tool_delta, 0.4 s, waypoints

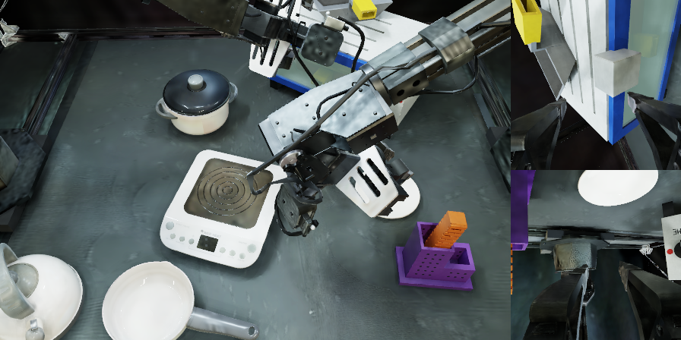R 177 439 363, 70 63 34, -41 -4 91, 31. L 66 405 633, 49 56 67, -32 83 -46, 62. Camera 559, -2 77 63, 100 2 0

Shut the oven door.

R486555532471492478499 L498493500501500499501
